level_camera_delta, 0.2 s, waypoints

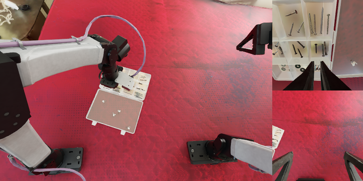R 351 243 247, -3 88 48, 100 -1 7, 90. L -90 504 253, 0 100 3, -32 3 -95, 10. Camera 562, 2 92 40, 100 -2 0

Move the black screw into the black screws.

R500500500 L506507502502499498499
